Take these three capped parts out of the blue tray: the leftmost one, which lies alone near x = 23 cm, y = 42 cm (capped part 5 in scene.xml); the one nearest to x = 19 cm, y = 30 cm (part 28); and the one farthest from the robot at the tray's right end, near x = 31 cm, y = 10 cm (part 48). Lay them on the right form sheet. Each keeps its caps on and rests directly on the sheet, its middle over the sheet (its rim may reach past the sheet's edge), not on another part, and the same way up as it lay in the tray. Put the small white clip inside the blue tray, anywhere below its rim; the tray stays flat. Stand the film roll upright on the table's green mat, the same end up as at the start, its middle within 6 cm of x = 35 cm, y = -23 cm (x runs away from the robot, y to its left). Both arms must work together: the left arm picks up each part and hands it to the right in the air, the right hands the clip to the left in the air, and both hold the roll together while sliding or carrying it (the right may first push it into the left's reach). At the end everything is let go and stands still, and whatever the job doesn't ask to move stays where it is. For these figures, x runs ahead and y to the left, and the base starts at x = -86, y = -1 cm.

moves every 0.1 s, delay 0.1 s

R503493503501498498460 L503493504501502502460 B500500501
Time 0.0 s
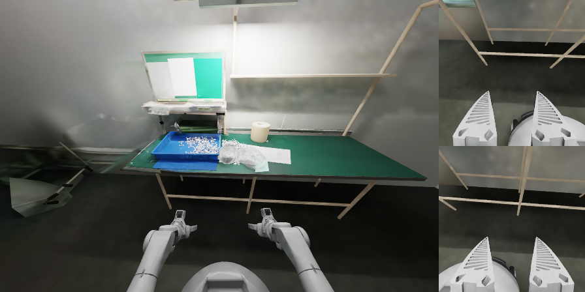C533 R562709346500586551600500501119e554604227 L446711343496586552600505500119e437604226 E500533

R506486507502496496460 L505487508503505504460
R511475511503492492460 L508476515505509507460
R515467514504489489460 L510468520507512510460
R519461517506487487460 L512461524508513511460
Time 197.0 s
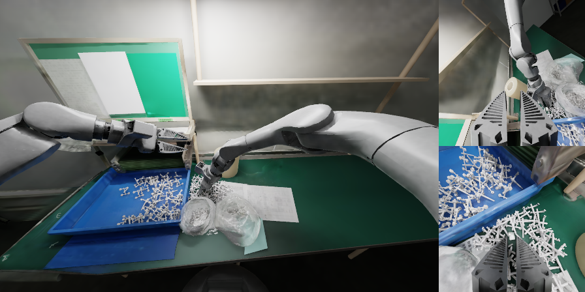C532 R466661375461589522548499588021e563542322 L461570364571547552503573431038e378549239 E500533

R500500500500500500500
R500500500500500500500
hold
hold
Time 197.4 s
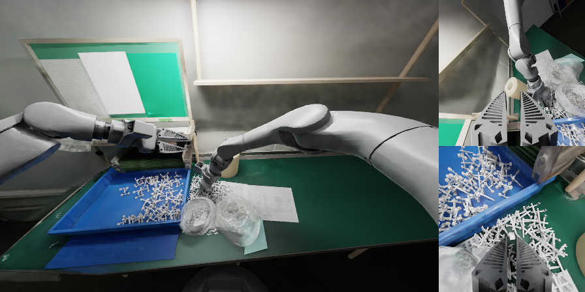C532 R466661375462590521548499588021e561542322 L461570364571547552503573431038e378549239 E500533

hold
hold
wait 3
R500500500498499497500
R500500500497498494500
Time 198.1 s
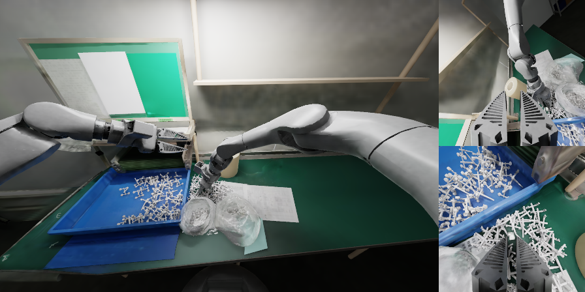C532 R467661375464591520548500588021e557542321 L461570364571547552503573431038e378549239 E500533

R499500501495496490500
R500500501494495487500
R498500501495496489500
R495502496496496492500
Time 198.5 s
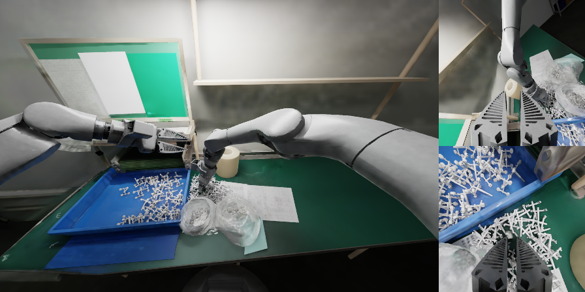C532 R467660376476596512544500590021e544544318 L461570364571547552503573431038e378549239 E500533

R496504496498498496500
R495505495
R500505497
R501505499e498509497
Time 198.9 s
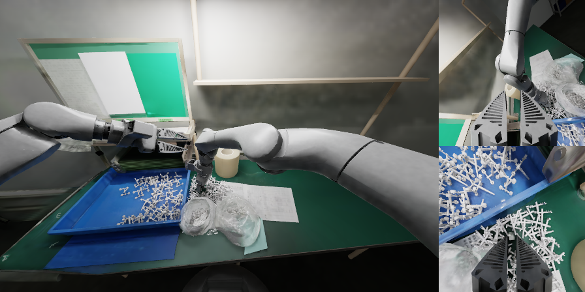C532 R466661375480598509541500591021e533549313 L461570364571547552503573431038e378549239 E500533

R501505500e497511496
R504507498
R503506498
R501505499
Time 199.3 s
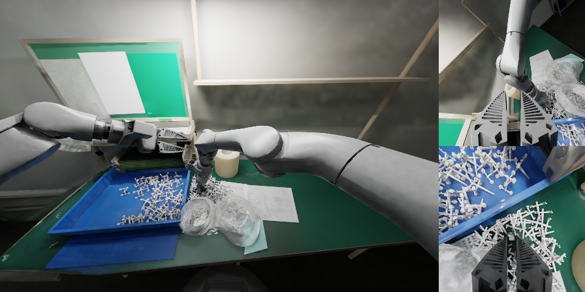C532 R466662375480598509541499591021e533552312 L461570364571547552503573431038e378549239 E500533

R501504499
R501504499
R501505499
R501505500
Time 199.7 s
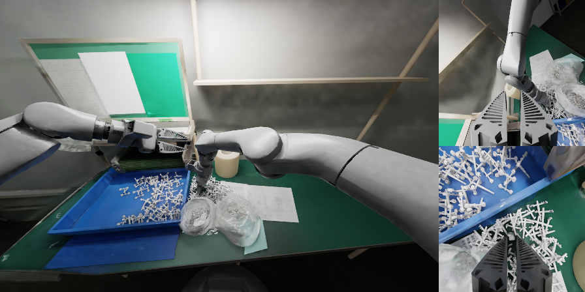C532 R466662375480598509542500591021e532552312 L461570364571547552503573431038e378549239 E500533

R501504499
R500500500
hold
hold
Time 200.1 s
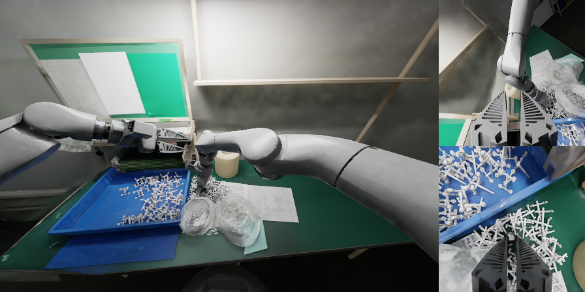C532 R466663376480598509542500591021e532553311 L461570364571547552503573431038e378549239 E500533

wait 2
R501502501
R501502501
R500503500
R500504499
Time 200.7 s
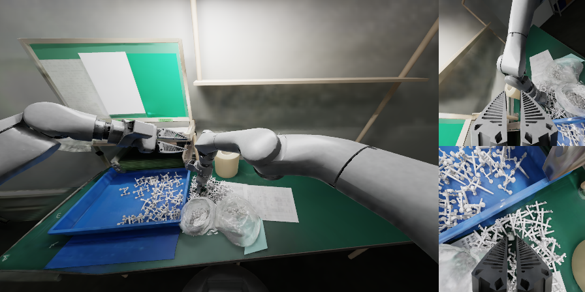C532 R466662376480598510541499591021e532553311 L461570364571547552503573431038e378549239 E500533

R500504500
R500504500
R500500500
hold
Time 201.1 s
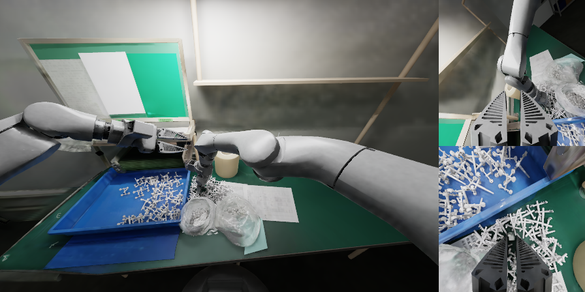C532 R466663376480598509541500591021e531553311 L461570364571547552503573431038e378549239 E500533

R500500500
hold
hold
R500500500500501500495
R500500500500500500495
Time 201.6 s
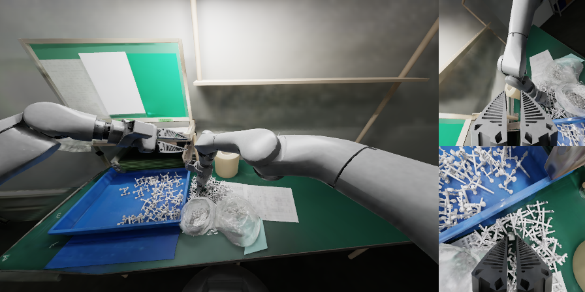C532 R466663376481598509541499591021e532553311 L461570364571547552503573431038e378549239 E500533

R500500501500500500495
R500500501500500500495
R500501501500500500495
R500501500500500500495
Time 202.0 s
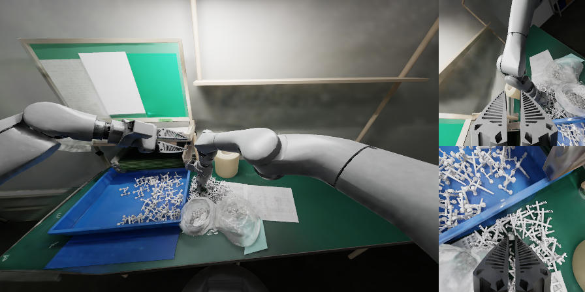C532 R466662376480598509542500591014e532553311 L461570364571547552503573431038e378549239 E500533

R500501500500500500495
R500502500500500500495
R500501500500500500508
hold
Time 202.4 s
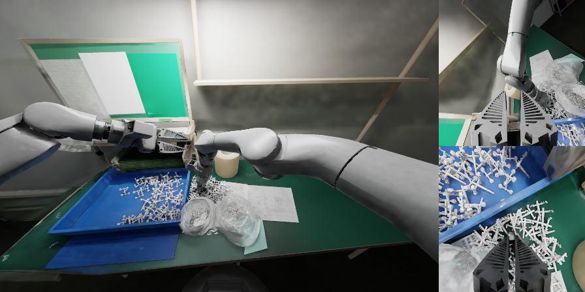C532 R466662376481598510541499591014e532552311 L461570364571547552503573431038e378549239 E500533

hold
hold
hold
R500497500
R501494499
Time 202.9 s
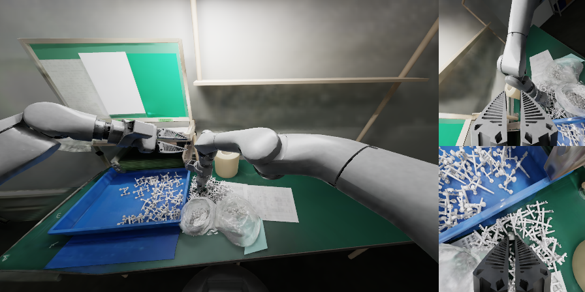C532 R466662375481598510541499591014e532552312 L461570364571547552503573431038e378549239 E500533

R502491500
R503490501
R502489501
R502489500
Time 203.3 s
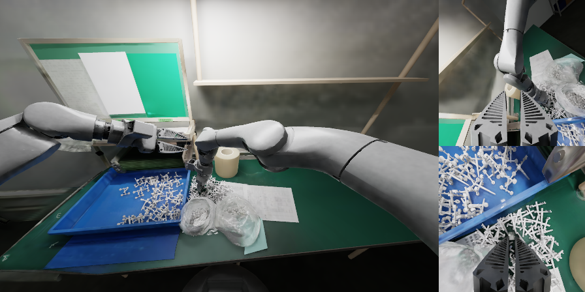C532 R467659375481598510541499591014e535548314 L461570364571547552503573431038e378549239 E500533

R502490501
R503490501e507498504
R501493501e505501503
R505502500
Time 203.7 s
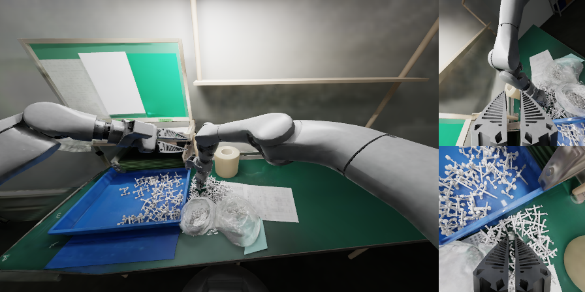C532 R466655375480597510541499591014e537546316 L461570364571547552503573431038e378549239 E500533

R503503499
R501502499
R501502499
R501502499
R501502499
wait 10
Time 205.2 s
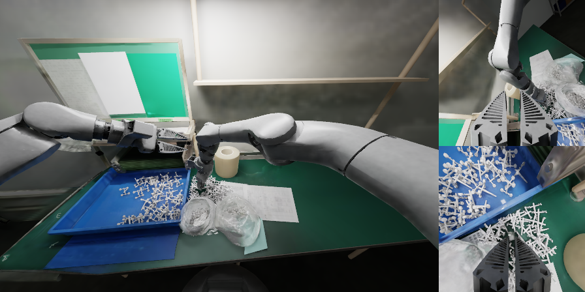C532 R467655375481598510541499591014e539545316 L461570364571547552503573431038e378549239 E500533

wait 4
R501494500502499501500
R502488500504497502500
R504475502509494504500
R506466504512492506500
R509460500514490507500
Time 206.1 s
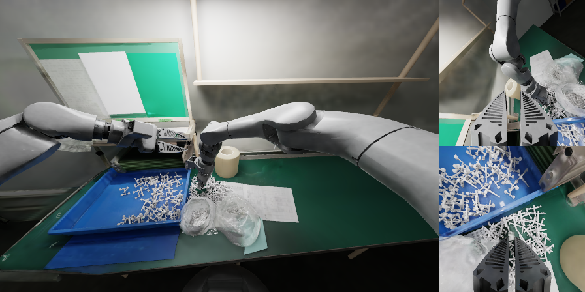C532 R468650373477596516536493593014e550540320 L461570364571547552503573431038e378549239 E500533

R511458499515490507500
R511458496514490507500
R511458498515490507500
R512458497515490507500e554486488
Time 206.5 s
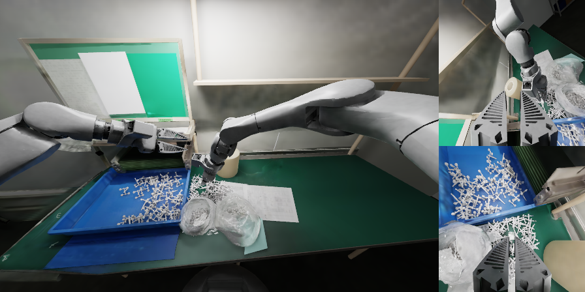C532 R472636370465589529523478595014e573530322 L461570364571547552503573431038e378549239 E500533

R512459495515490507500e552489484
R511459495515490508500
R511460494515490507500
R509457495514491507500
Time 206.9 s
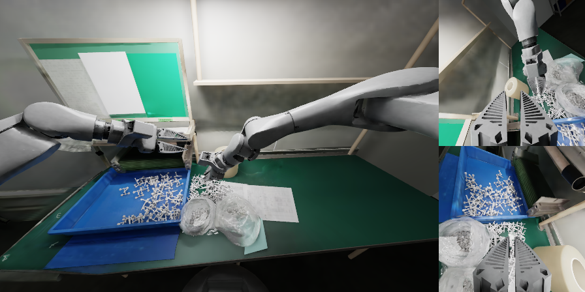C532 R477621367451578540512461591014e593525316 L461570364571547552503573431038e378549239 E500533

R507455496514491507500
R502454498513491506500
R498454498512492506500
R494453500511493505500
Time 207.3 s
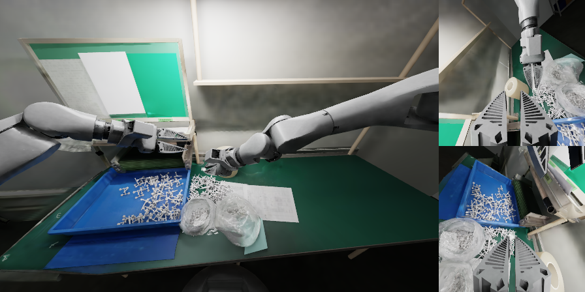C532 R479605365440565546505445584014e607521308 L461570364571547552503573431038e378549239 E500533

R492455500509494504500
R488455503508494503500
R485455504507495503500
R483455504507495503500
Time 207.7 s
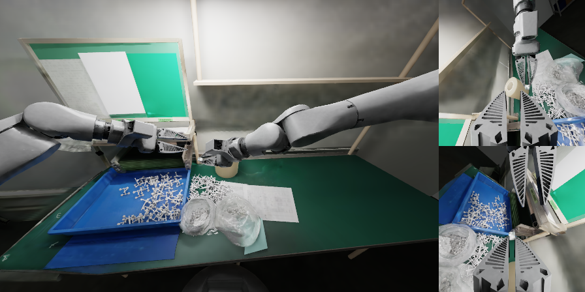C532 R475588365433557548502437577014e611518303 L461570364571547552503573431038e378549239 E500533

R483457503507495503500e500493499
R487464503506496503500e500495499
R491475502504497502500
R494486501502498501500
